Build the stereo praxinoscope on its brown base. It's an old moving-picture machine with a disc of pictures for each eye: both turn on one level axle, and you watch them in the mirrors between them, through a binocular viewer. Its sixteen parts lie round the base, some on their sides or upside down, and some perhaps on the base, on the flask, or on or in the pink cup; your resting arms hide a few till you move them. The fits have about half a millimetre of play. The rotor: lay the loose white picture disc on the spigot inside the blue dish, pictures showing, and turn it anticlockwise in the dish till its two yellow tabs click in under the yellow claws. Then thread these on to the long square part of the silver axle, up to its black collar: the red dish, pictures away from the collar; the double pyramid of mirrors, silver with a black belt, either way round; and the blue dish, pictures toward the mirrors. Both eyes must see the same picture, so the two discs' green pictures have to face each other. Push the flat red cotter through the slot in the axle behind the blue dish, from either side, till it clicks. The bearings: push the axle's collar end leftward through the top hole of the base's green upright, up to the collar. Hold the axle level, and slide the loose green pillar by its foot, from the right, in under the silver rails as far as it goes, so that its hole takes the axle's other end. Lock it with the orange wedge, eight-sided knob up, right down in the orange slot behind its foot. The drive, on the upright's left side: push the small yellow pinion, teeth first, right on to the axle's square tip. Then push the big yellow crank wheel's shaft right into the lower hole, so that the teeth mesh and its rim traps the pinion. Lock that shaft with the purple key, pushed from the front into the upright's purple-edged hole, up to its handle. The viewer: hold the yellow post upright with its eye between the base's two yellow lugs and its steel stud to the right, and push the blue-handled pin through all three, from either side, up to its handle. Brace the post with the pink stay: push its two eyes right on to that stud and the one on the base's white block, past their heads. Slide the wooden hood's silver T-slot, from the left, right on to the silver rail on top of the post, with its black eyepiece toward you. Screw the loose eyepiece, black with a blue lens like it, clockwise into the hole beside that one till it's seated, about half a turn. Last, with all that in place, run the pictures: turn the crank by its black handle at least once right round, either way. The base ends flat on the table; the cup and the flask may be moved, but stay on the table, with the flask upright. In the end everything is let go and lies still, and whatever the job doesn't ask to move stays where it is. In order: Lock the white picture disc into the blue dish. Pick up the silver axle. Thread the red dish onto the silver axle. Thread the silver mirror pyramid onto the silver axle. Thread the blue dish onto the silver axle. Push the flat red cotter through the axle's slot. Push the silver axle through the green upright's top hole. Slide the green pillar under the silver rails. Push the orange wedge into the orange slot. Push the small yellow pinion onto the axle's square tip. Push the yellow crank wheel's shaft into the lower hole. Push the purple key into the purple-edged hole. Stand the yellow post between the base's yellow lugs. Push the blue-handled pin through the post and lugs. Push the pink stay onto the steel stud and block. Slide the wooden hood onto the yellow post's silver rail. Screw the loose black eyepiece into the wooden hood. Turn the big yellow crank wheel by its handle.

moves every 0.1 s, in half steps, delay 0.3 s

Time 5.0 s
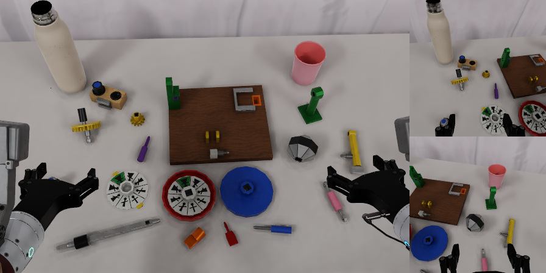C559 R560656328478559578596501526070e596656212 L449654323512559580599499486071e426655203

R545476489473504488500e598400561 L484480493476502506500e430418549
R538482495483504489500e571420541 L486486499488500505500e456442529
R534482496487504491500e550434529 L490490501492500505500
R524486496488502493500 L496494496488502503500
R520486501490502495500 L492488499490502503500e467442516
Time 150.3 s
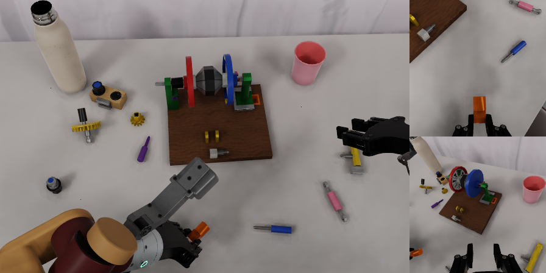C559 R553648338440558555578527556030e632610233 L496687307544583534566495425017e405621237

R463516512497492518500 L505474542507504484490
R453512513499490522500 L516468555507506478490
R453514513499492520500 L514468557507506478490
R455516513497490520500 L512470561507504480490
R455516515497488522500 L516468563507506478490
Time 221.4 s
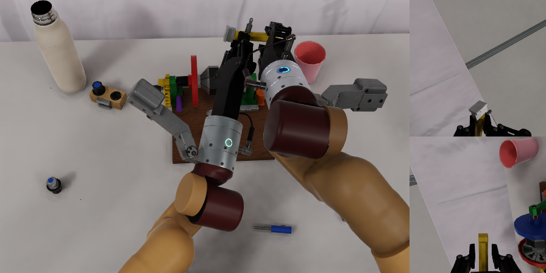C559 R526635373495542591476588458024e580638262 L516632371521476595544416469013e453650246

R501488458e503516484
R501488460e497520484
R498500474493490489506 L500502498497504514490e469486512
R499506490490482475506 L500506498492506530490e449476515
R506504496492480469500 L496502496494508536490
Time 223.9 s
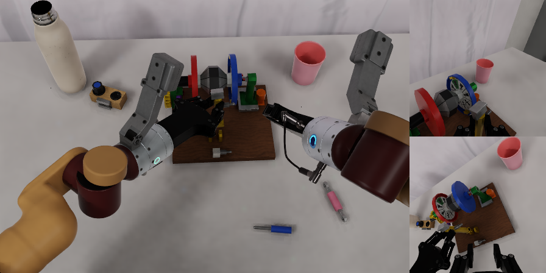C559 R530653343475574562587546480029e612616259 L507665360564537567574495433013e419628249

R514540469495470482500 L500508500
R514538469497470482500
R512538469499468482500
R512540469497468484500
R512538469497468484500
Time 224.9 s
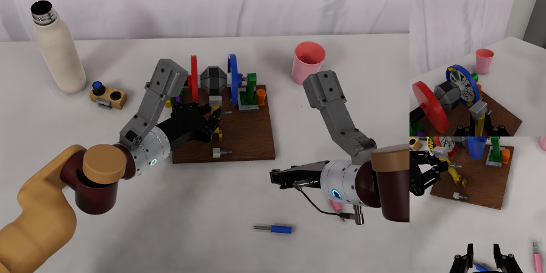C559 R534671327467584543592517536029e619612253 L507669360564538567573496432013e420627250

R514534475499468490500
R514532475499468490500
R514530477499466490500
R511528479501466490500
R511526481501466490500
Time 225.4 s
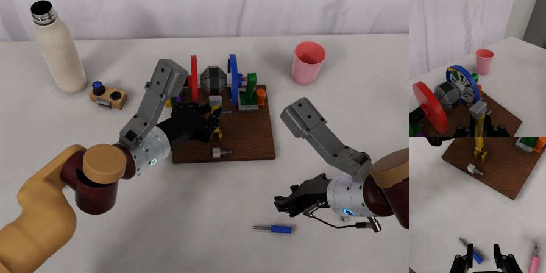C559 R535679320464588531576509564029e621610252 L507669360564538567573496432013e420627250

R509516489498482494500
R511514493500482496500
R507516488500474496500e501472508
R511514491500482496500e499474508
R510510495502480494500
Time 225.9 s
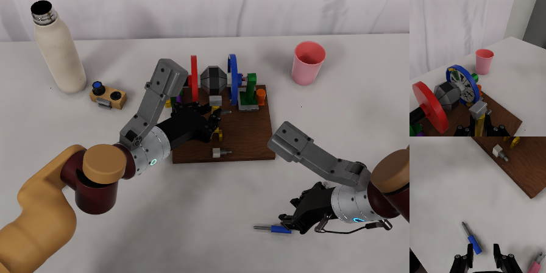C559 R536683316462590522557504582029e621607253 L507669360564538567573496432013e420627250

R507512490500474496500
R504512494500480496500
R506512496500476496500
R505510492500466498500
R506508496502464498500
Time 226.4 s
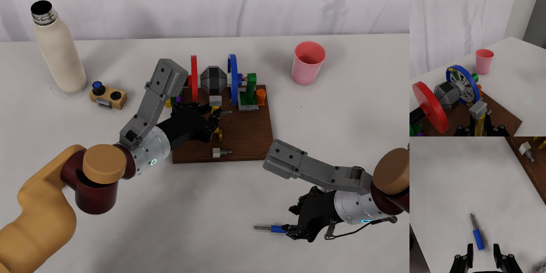C559 R537686313461591515539502592029e621602255 L507669360564538567573496432013e420627250

R506506498502466498500
R504504500502482498500
R504504502
R502504500
hold
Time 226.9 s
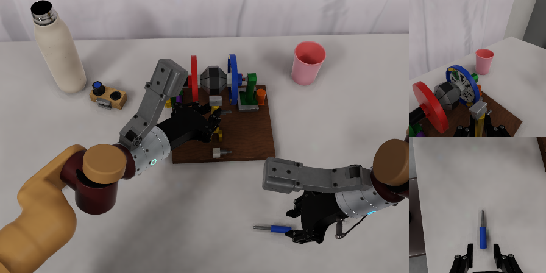C559 R537687312459591504511500599029e619599258 L507669360564538567573496432013e420627250

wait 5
R496512500
R492522501
R492526499
R496516498
R496514498
R496514500
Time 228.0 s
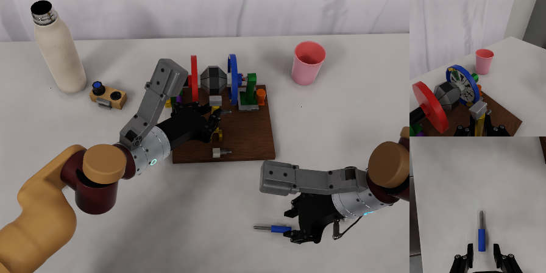C559 R536691313459591505511500599029e618600259 L507669360564538567573496432013e420627250

R496516500
R496514500
R496512500500500498490
R496512500500500498490
R498510498498500500474
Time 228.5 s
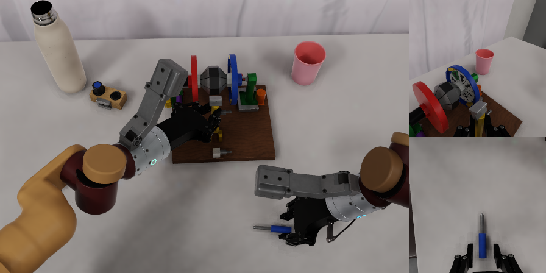C559 R535694313459591505511500599029e616601260 L507669360564538567573496432013e420627250

R502506498498502500479
R502502498500502500490
R502502498500500500490
R502502498498500500490
hold
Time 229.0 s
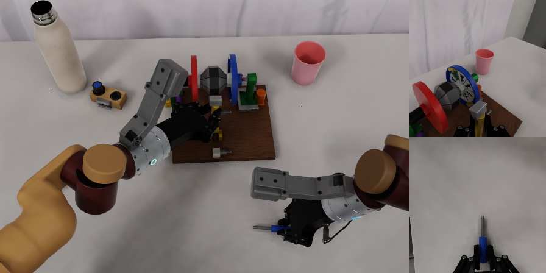C559 R534695313460591505511499599011e615602261 L507669360564538567573496432013e420627250

hold
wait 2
R502490500
R502480500
R498470502
R496466504
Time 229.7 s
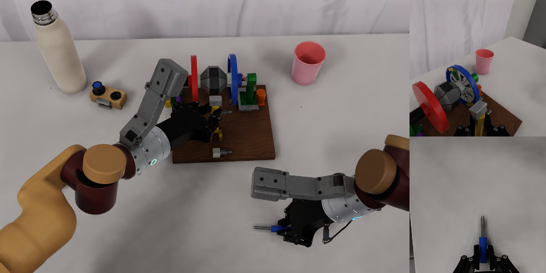C559 R535695312460592504512500599011e616602261 L507669360564538567573496432013e420627250

R496460530508496505490
R498456558514492507490
R500462560516492505490
R498478562512494505490
R495490570510494505490
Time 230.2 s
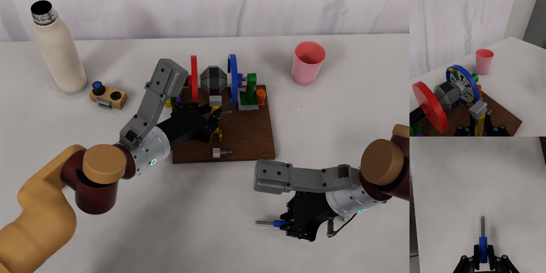C559 R535688317458591506509497600011e615600261 L507669360564538567573496432013e420627250

R497494574510494503490
R493498572508494503490
R493502574508496505490e462520525
R493504568508496505490e462524523
R488508565508496505490
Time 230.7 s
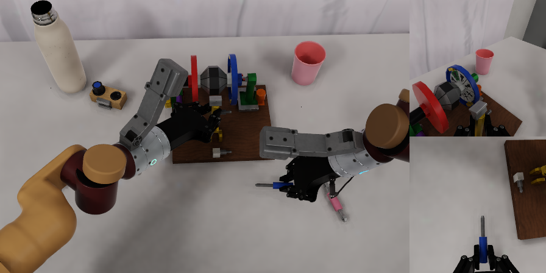C559 R535686334455589512503489599011e609600266 L507669360564538567573496432013e420627250

R483508569510494503490
R483508567508494503490
R476506555508496503490
R471506542510496503490
R470504532510494505490
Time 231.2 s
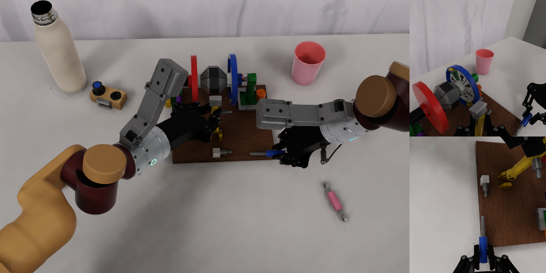C559 R533688349452587515500482598011e599604272 L507669360564538567573496432013e420627250

R476502526508496503490
R481500521506498502490
R481498517504496502490
R489498509
R488496503
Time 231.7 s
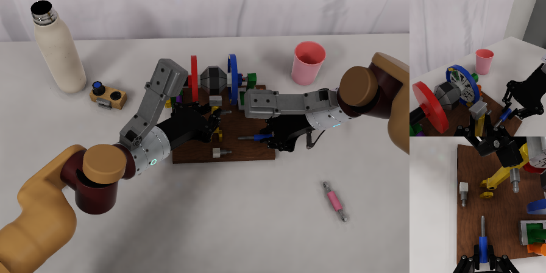C559 R527691359450584520496475597011e589608275 L507669360564538567573496432013e420627250

R484496501
R480496501
R480494501
R484494501
R488494501
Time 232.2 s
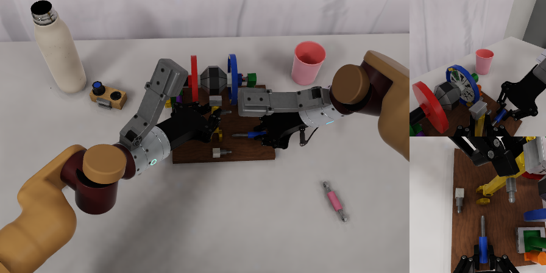C559 R525691360450584520495475597011e585608276 L507669360564538567573496432013e420627250

R490494501
R494494502
R494494502
R496494502
R496496502
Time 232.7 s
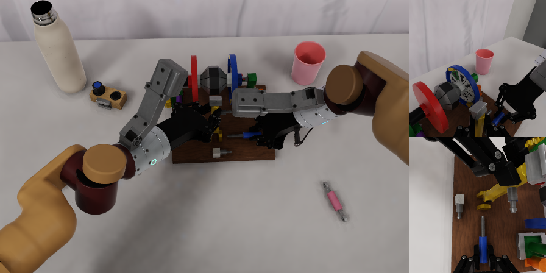C559 R523691360450584520495475597011e584608277 L507669360564538567573496432013e420627250

R498496502
R498496502
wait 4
L500502500
L502502502500496500490
L502504502
L504506498
L500508500
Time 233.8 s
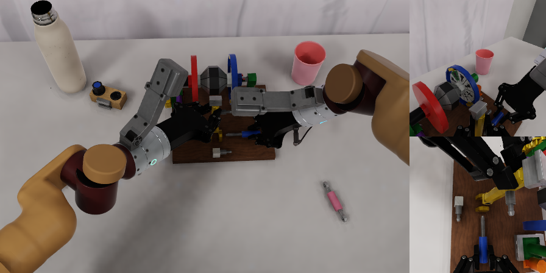C559 R523690360449584520495474597011e584608277 L506669361563538568574497433013e420628250

L498510500
L498510500
L500510498
L500510498
L500512498
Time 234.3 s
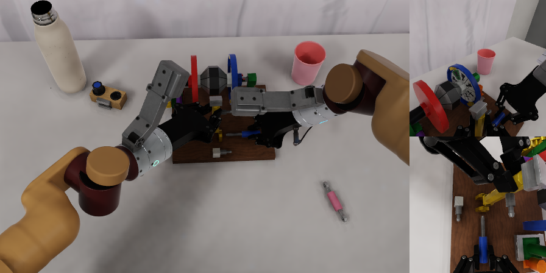C559 R523690360449584520495474597011e584608277 L507670361563538568574496433013e421628250

L500508500
L500506498
L500504498
hold
hold
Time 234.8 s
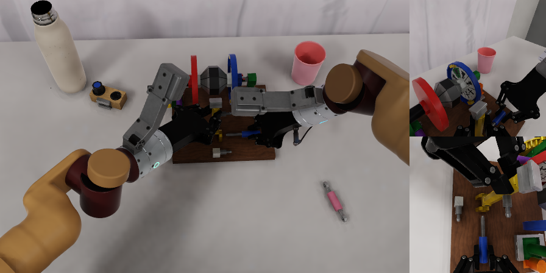C559 R523690360449584520495474597011e584608277 L507671361563538568575496433013e421629250

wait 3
L500504500
L500506500500500502490
L500508502
L500510502
L500510502
L498510500
L498504500
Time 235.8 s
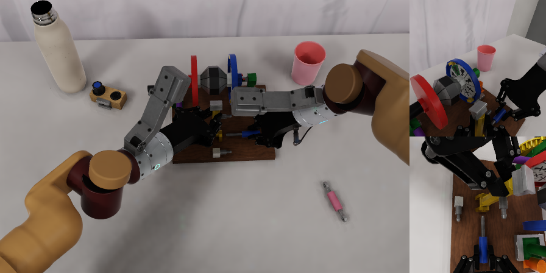C559 R523690360449584520495474597011e584608277 L507673361563538568574497433013e422629250

hold
hold
hold
R496500502
R494500504500498502490
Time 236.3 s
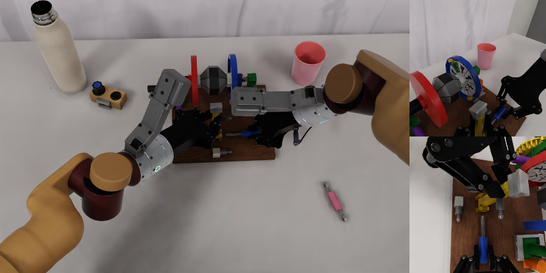C559 R523690360449584520495474597011e584608277 L507675361563538568574497433013e422629250

R492500501
R494502498
R492504495
R490504497
R492504497
R490504497
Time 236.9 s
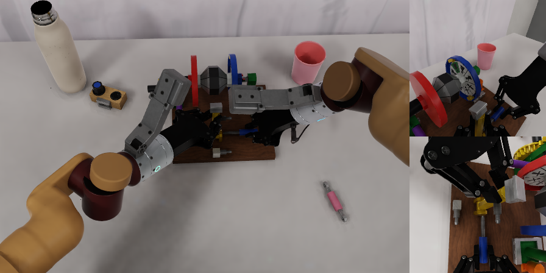C559 R521690360448584519495474596011e582608277 L507675361563538568574497433013e422629250

R488502497
R488502499
R490500499
R490500499
R494500500
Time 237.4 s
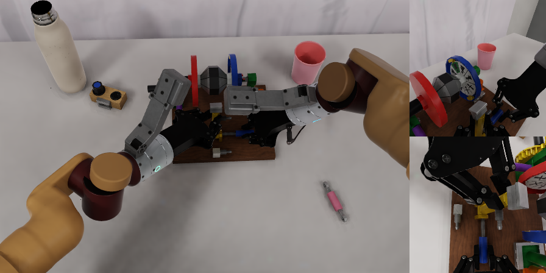C559 R519690360449584519495475597011e582609277 L507675361563538568574497433013e422629250

R496500500
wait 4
R496500500
R494500500
R486500499
R484500499
R488500499
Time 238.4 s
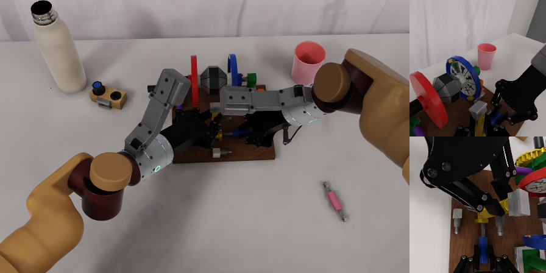C559 R518690360449584519495474597011e580609277 L507674361563538568574497433013e422629250

R490500499
R488500499
R488500499
R492500499
R494500500
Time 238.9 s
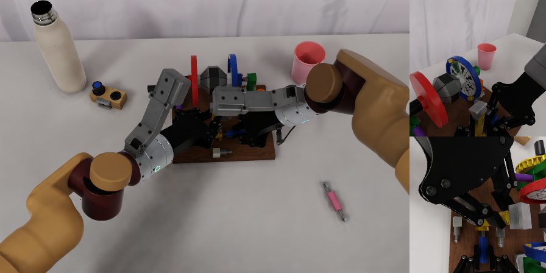C559 R514690360449584519495474597011e579609278 L507674361563538568574497433013e422629250

R494500500
R494500500
hold
hold
hold
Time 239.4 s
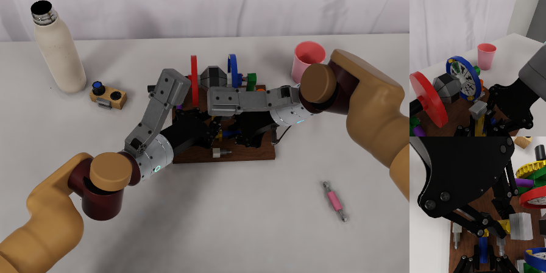C559 R513690360449584519495474597011e578609278 L507674361563538568574497433013e422629250

hold
R498500500500500500514
R498500500500500500510
R498500500500500500507
R504502500
R504502500
R504502500
R510492497
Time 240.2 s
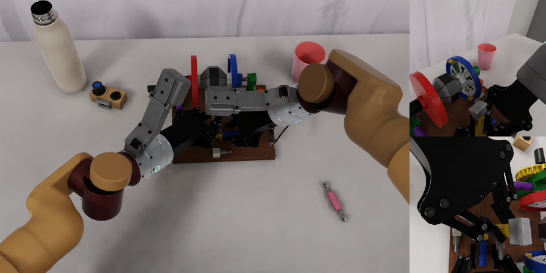C559 R512690360448583519495474597020e579608278 L507674361563538568574497433013e422629250

R517480493
R520470495
R518470497
R536466494498514500512
R555462492494526500512
R544468495496518502507
R543474489496518502500
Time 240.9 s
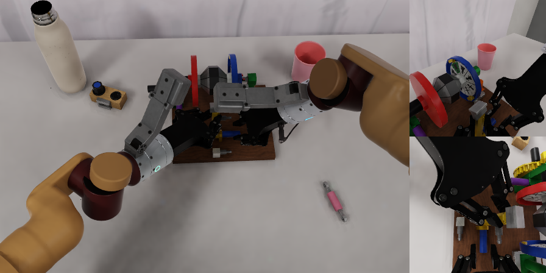C559 R517684358450584520499476597025e586605276 L507674361563538568574497433013e422629250

R556476480492526499500
R549478485494520500500
R545482481496520502500
R556486472496526502500
R552490475496520500500
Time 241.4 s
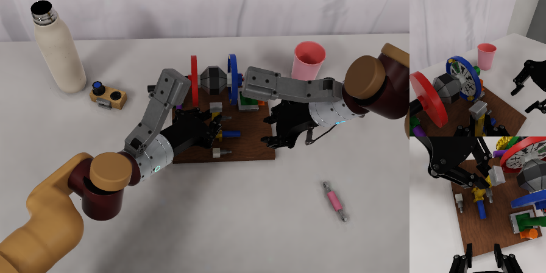C559 R531679354455586525519482597032e601602271 L507674361562538568574497433013e422629250

R546496471496520502500
R552498465494526502500e551516455
R550500469494520502500e541516461
R542502467496520504500
R551506459496528502500
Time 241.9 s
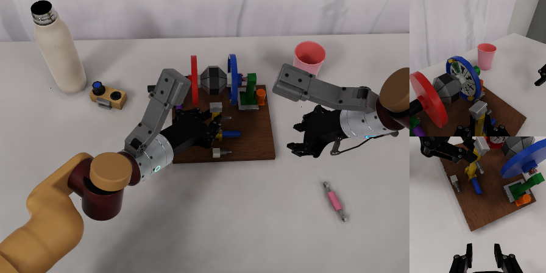C559 R545676347461587531540486591032e613601263 L507674361562538568574497433013e422629250

R542508467496520502500
R539510463496520504500
R547512457496530504500
R534512466496520502500
R526514468498520502500
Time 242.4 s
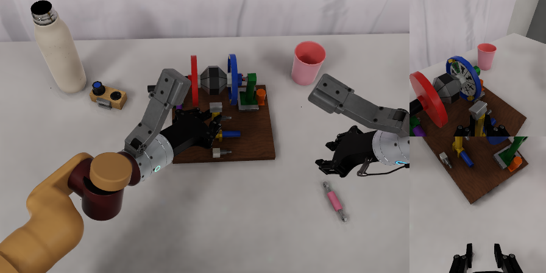C559 R555677340465587535558490581032e623604252 L507674361562538568574497433013e422629250

R533516460498530504500
R533526452496534504500
R521524459496530504500
R508516472496516504500
R501516480498518504500
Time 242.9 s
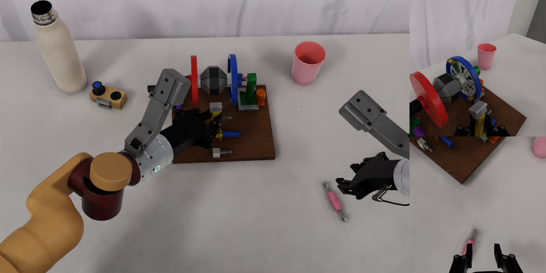C559 R564681331472587541576493565032e628606243 L507674361562538568574497433013e422629250

R497516482500526504500
R494518478500520504500
R491512487500514502500
R490510493498512502500
R482508495500510504500
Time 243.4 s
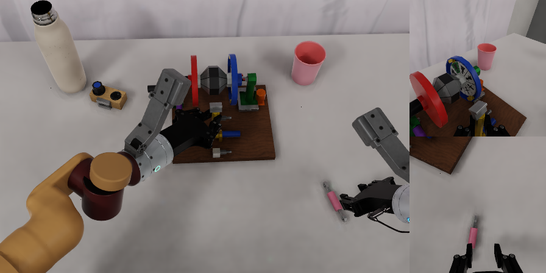C559 R565685325479587545589497546032e630609238 L507674361562538568574497433013e422629250

R484508495500510504500
R484508493500510502500
R486506495500510502500
R488504495
R496502500
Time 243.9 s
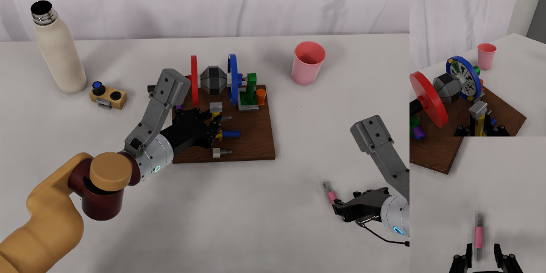C559 R563688324483587547593499536032e629612238 L507674361562538568574497433013e422629250

hold
hold
R496512506
R493520512
R493524508
R496516504
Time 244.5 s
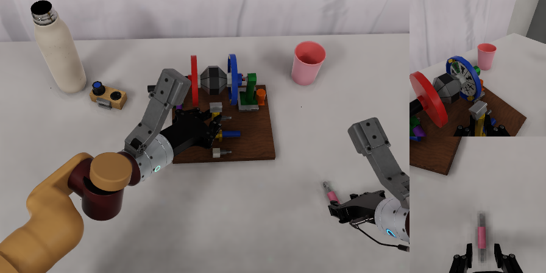C559 R562689324483586547594500534032e628613239 L507674361562538568574497433013e422629250

R498514502
R498514506
R496516504
R496514504
R498512502500498500489
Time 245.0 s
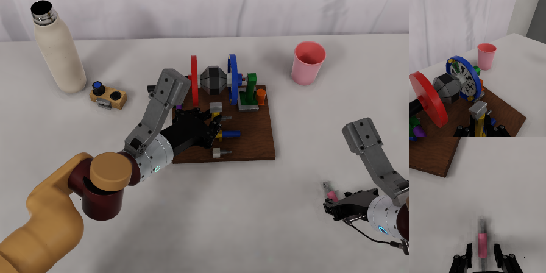C559 R561692326483586547594500534032e627615241 L507674361562538568574497433013e422629250

R498512504500498500489
R498510500500500500472
R498506498500500500478
R500504498498500500488
R500504498498500500488
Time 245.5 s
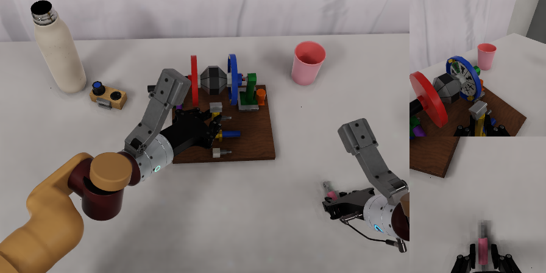C559 R561695327483586548594500534013e626616242 L507675361562538568574497433013e422629250

R500502498498500500488
R500504496
R500504498
hold
hold
R500502496
R500502496
R500502496
R500502496
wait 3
R500492498
R500480498
R502470504
R501462512
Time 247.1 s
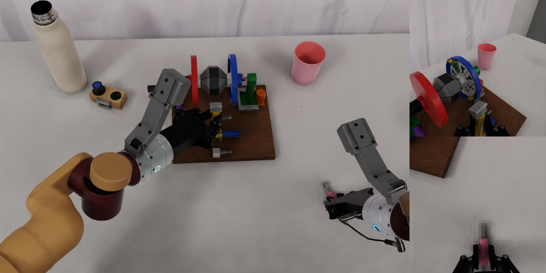C559 R560695327483587546594501534013e626616242 L507675361562538568574497433013e422629250

R495454522520506503490
R486450529536510504490
R472462530538512505490
R457472537536512506490
R443480542534510508490
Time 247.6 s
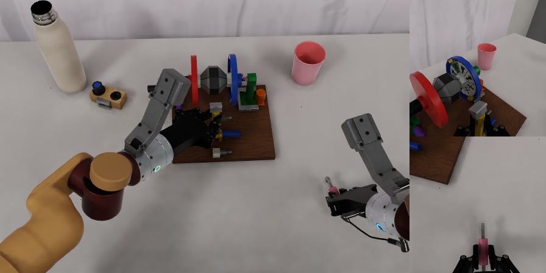C559 R559687329484581557595498531013e626616241 L507675361562538568574497433013e422629250

R441486544532508508490
R456492533522506505490
R456496533520506505490
R449492547526508506490
R447496538524506506490e449550517
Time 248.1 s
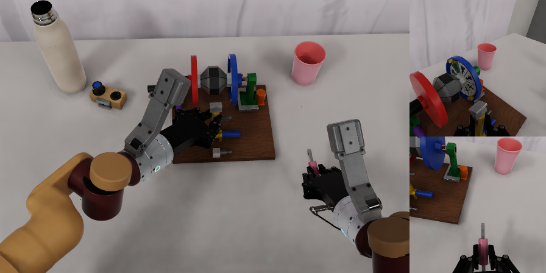C559 R548683338486562577598495521013e620624244 L507675361562538568574497433013e422629250

R447498538524506506490e445550514
R445498542526510508490
R449496537524508506490
R448500533526506506490
R450498533528506508490
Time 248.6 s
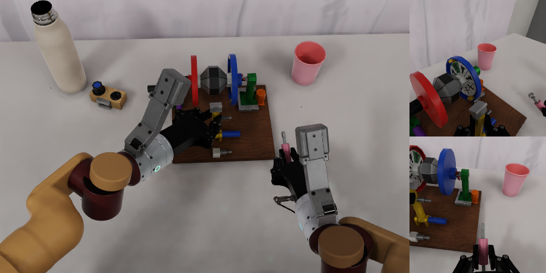C559 R535682349490542590599495514013e608634248 L507675361562538568574497433013e422629250

R452502523522506505490
R463500517520506505490
R467498512520504505490
R473498508518504505490
R478496506514504505490
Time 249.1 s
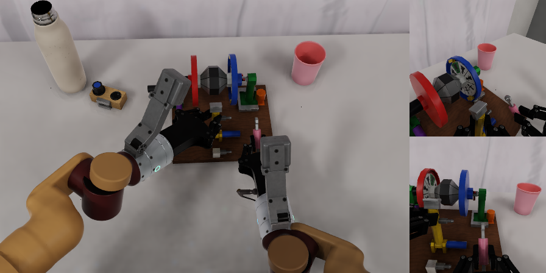C559 R523682355492521597600498508013e593642252 L507675361562538568574497433013e422629250

R486496505510504503490
R488496505506502502490
R488494503
R486492503
R486492503
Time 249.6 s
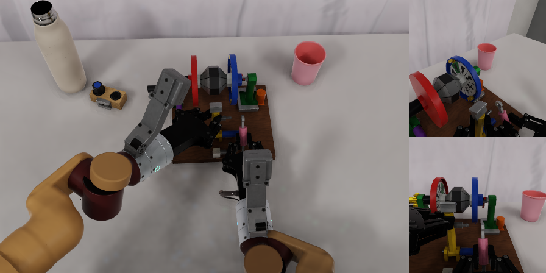C559 R518683356495512599600499505013e585645253 L507675361562538568574497433013e422629250

R488492503
R492492503e490506495
R498492504e494506494
R502494502
R502492504
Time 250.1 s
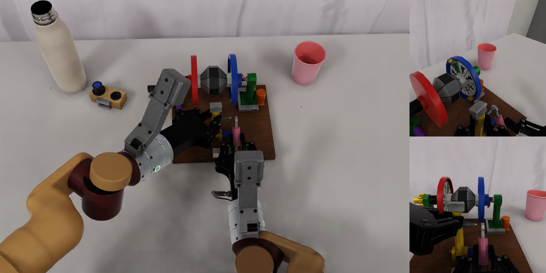C559 R515683356494512599600499506013e582646253 L507675361562538568574497433013e422629250

R502492504
R502492504
R500494502
R500496502
hold
hold
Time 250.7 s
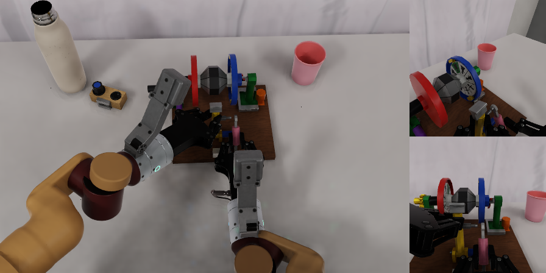C559 R515682356495511599600500505013e582647252 L507675361562538568574497433013e422629250

hold
R496498500
R494498500
R494500500
R496500500
R494500500
R494500500
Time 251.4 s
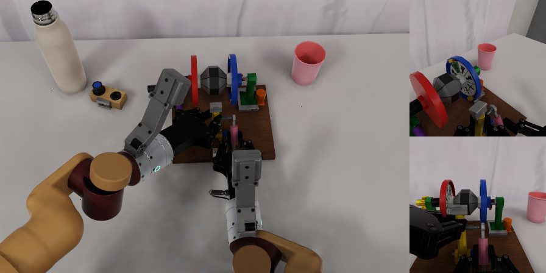C559 R514682356494511599600500506013e581647252 L507675361562538568574497433013e422629250

R494500500
R494500500
R492500499
R490498499
R488498499
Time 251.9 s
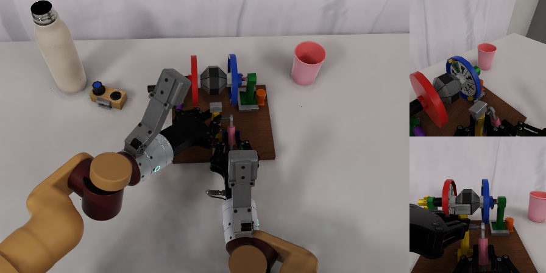C559 R513682356495511599600500505013e580647252 L507675361562538568574497433013e422629250

R488498499
R490498499
R490500499
R492498499
R492498499
